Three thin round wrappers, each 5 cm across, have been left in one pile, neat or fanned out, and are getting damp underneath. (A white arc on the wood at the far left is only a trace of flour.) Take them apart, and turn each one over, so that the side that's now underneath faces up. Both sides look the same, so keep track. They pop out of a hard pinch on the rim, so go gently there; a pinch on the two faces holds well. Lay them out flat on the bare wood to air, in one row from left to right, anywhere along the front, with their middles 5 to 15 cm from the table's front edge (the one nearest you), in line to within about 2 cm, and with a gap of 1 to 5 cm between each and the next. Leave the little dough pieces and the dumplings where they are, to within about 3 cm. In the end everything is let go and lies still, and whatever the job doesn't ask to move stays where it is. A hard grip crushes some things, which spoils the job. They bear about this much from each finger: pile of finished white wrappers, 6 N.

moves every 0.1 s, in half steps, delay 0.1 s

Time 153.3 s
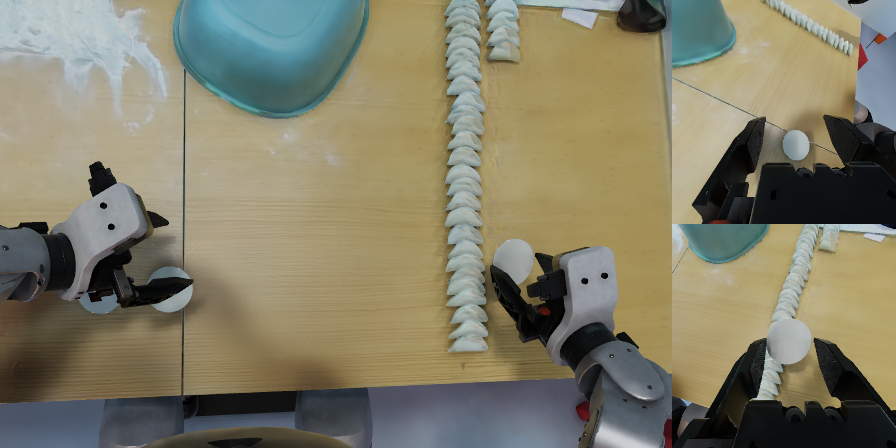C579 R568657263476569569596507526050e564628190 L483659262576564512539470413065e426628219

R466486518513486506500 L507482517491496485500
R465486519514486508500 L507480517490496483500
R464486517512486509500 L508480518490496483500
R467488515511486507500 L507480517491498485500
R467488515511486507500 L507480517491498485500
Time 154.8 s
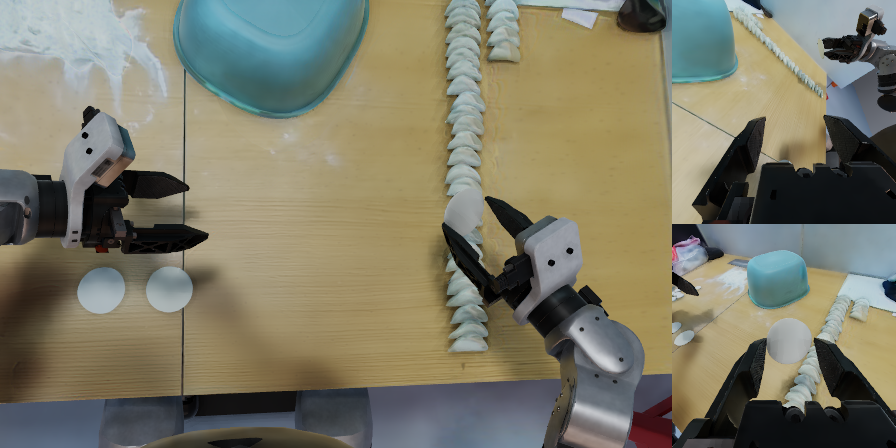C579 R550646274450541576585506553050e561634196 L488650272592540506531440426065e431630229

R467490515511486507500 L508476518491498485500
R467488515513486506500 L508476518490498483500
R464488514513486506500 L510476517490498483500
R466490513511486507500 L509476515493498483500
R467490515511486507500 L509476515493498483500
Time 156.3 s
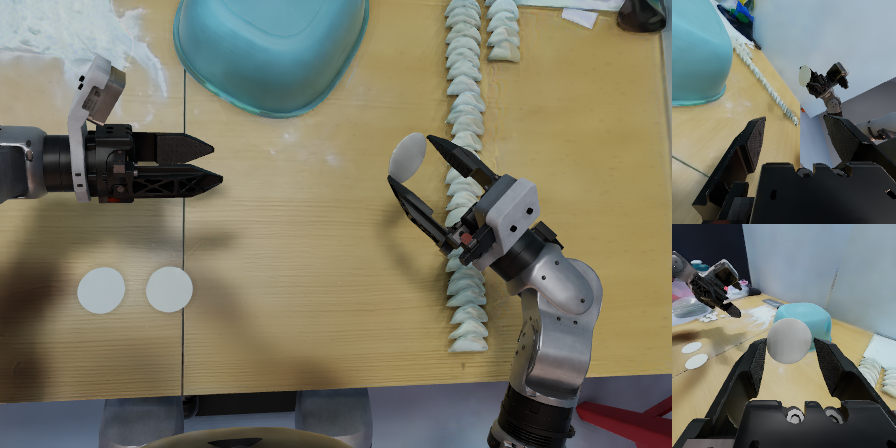C579 R533636285427511568568497573050e558640208 L492641282599512507514419443065e437631238

R463488512513486506500 L510472517492498482500
R461486513513484506500 L510470517492498482500
R463486515513484506500 L510472517492498482500
R464488514512484505500 L509472515493498483500
R463488512513484506500 L509472515492498482500
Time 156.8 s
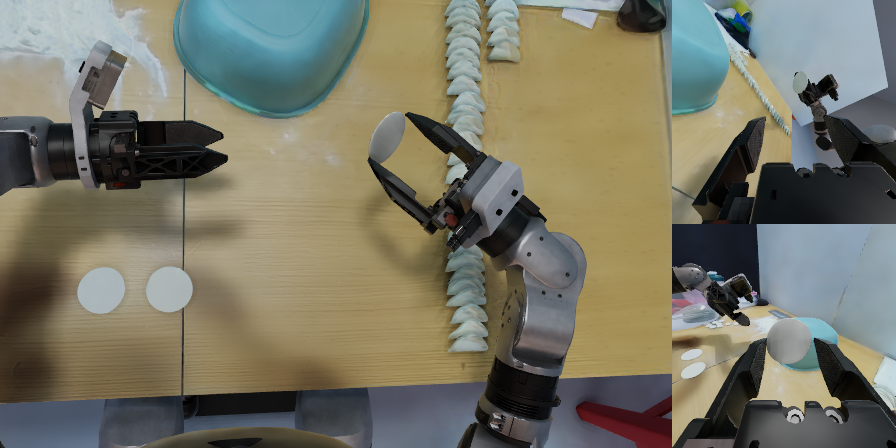C579 R528633288422502562562492578050e556641214 L493638286600503509507414450065e440631240

R463488512513484506500 L509470515492500482500
R461486513513484506500 L510470517492500482500
R461486513515484505500 L510470517492498482500
R462486511514484504500 L511472514493498483500
R462486511514484504500 L509472515493498483500
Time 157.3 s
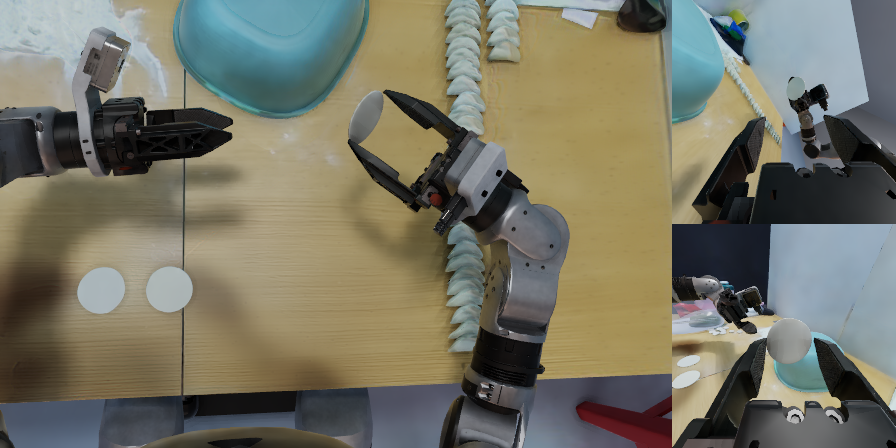C579 R522630291417493555555487582050e554642220 L495635289599493512499410456065e443630243

R460484512515484505500 L510470517494500482500
R459484513515484505500 L510470517492500482500
R459484513515484505500 L512470516492500482500
R462486511514484504500 L511472514492500482500
R462486511512484505500 L511472514494498482500
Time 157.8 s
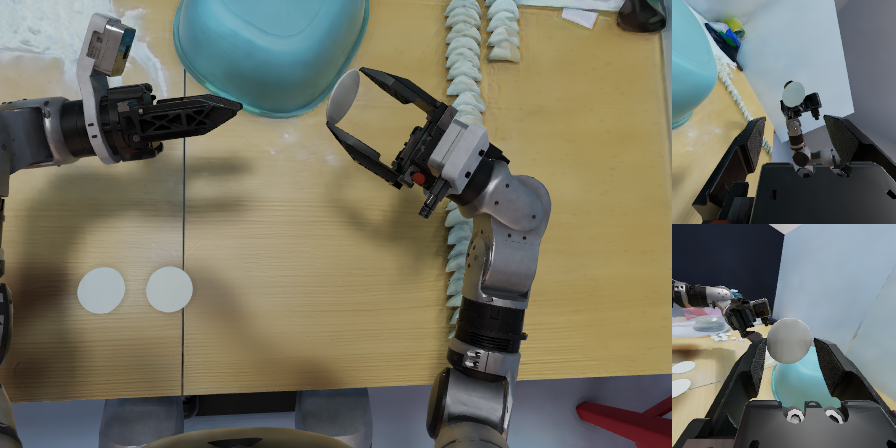C579 R517627294413485546549480585050e551641227 L496632292598484514491408463065e445630245

R462486511512484505500 L508470514494498482500
R461486509514484504500 L510470513494500482500
R463486508514484504500 L510472513494500485500
R465488507511486503500 L509474511495500487500
R466488506511486503500 L509474511496500486500
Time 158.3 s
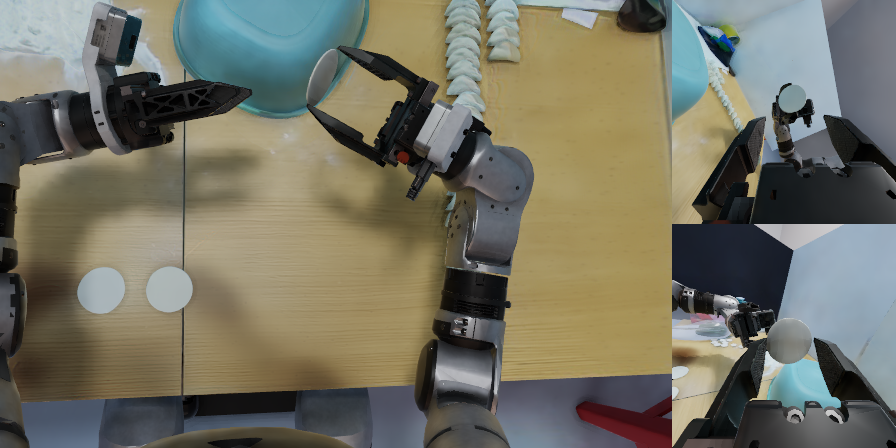C579 R512624297410478538543475587050e548640233 L497629295596477518483407468065e448629247

R470490504510488501500 L510476508498502489500
R472490503510488501500 L509478507498502489500
R473490502507490500500 L509478507498502489500
R470488501508490502500 L509478507498502489500
R470488501507490500500 L508476505498502489500
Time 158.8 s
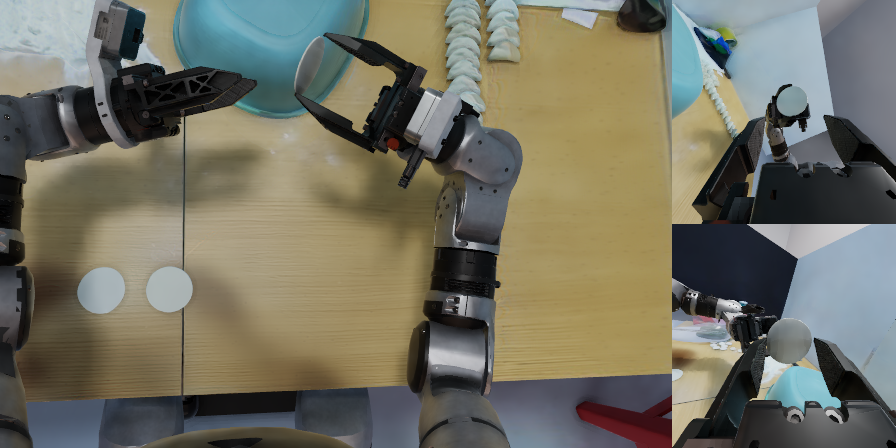C579 R510623299410474534541472587050e546639237 L498628297594473520479406472065e449628248

R470488501509488499500e499488522 L508478505499500491500
R473488502509488499500e502486520 L509478504499500491500
R475486501508490502500 L509478504499502491500
R477484500508490505500 L508480502499502491500
R477486500506490503500 L508480505499502491500
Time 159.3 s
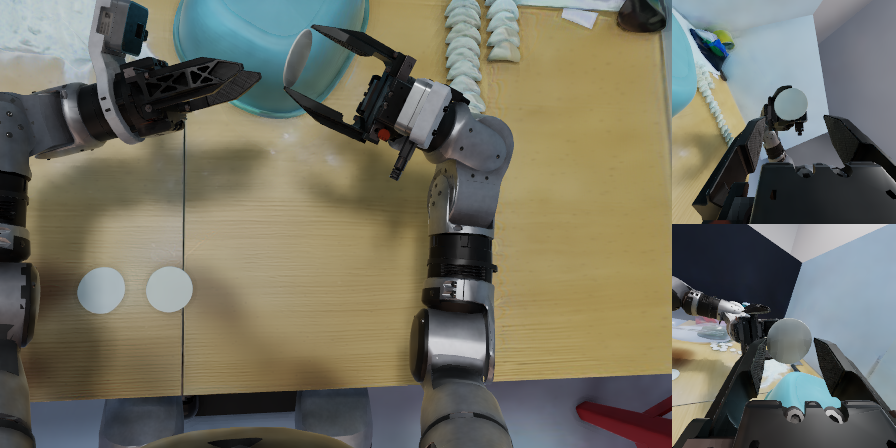C579 R507623300409473530538469587050e546637240 L498626298593470522476407474065e450628249

R475484501508490502500 L509478504502502492500
R475486501508490502500 L508480505500502493500
R475486501508490502500 L508480502500502493500
R477486500508490502500 L509478504499502491500
R478484502508492502500 L509478504499502491500
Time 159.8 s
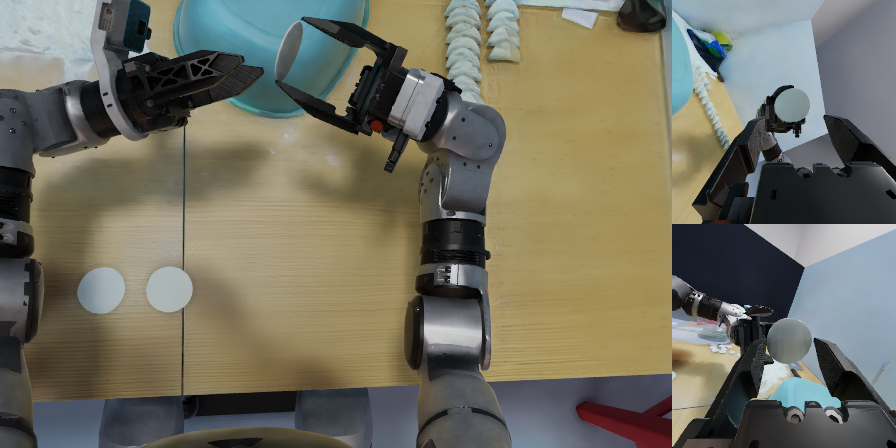C579 R505622300408471526535467588050e544635243 L498625299592468523473407475065e451628250

R481484500506492503500 L508480502500502493500
R483486499505494501500e503490510 L507482500501502495500
R486486496505494501500e506492506 L506482499504502495500
R484486496504494500500 L508484498504504495500
R484488496503494501500 L508484498504504495500
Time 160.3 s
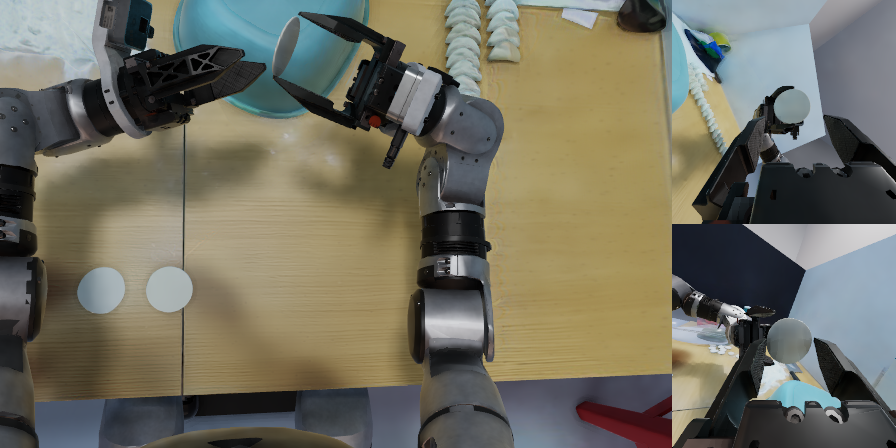C579 R505621301408470525535466587050e545634245 L499624300591465523471407476065e451627250

R485488497504494500500 L506490499
R489490497 L504496500
R492494498
R496498498
hold
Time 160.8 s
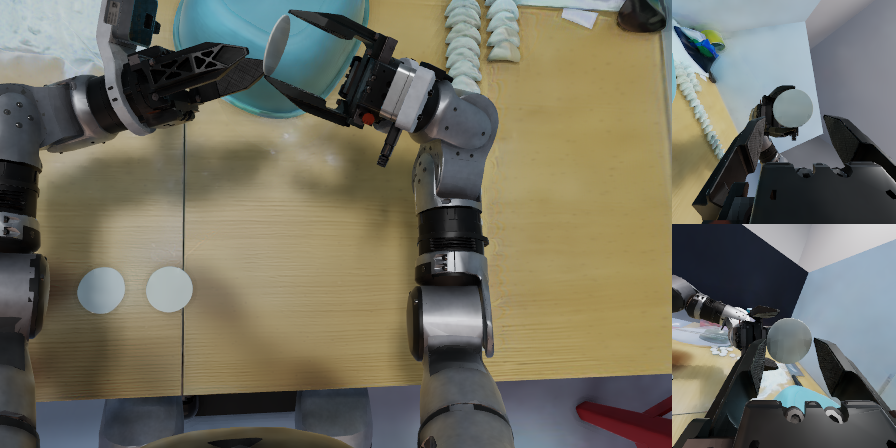C579 R503620300407470522532464588050e544633245 L500623300591464522469408475065e452627251

hold
hold
L507498500
L513496502
L516494504
L509492504
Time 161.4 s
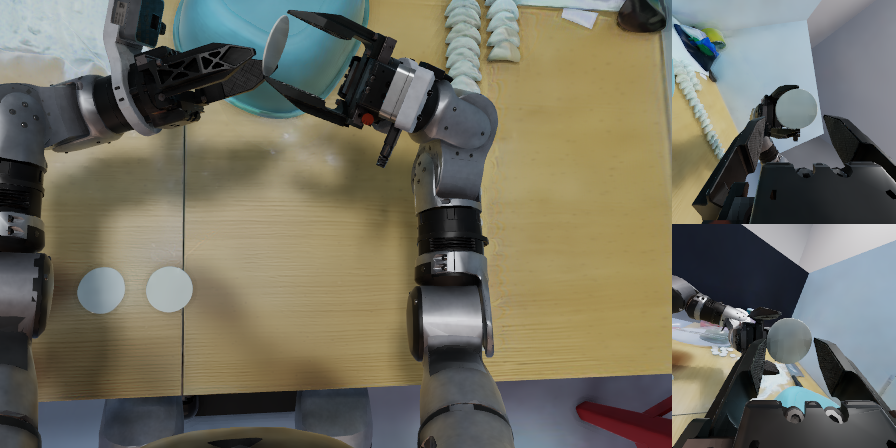C579 R503620300407470522532464588050e544633245 L501623300591465522470408476065e453627251

L509492504
L511494503
L514492504
L511492503
L506492503
